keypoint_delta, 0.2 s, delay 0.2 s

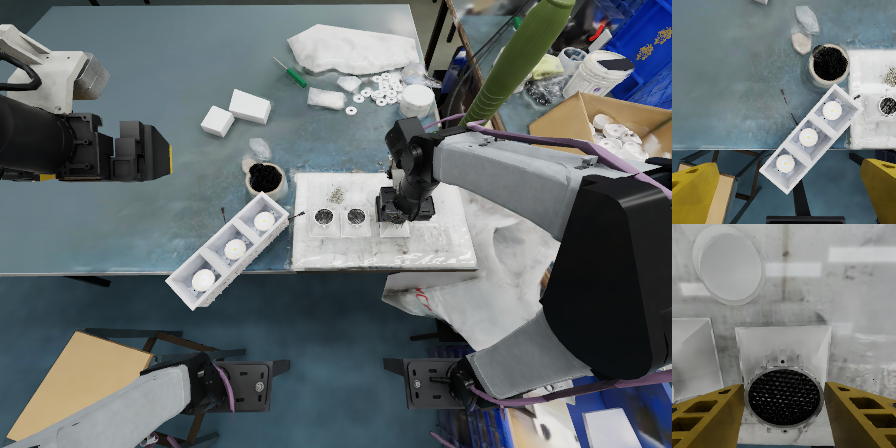R 140 514 273, -2 100 10, 100 1 5, 52. L -276 254 213, -2 89 46, 100 1 3, 94. Camera 556, 0 90 44, 100 0 0

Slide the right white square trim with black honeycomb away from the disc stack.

R505500500515499510493498505 L500500500
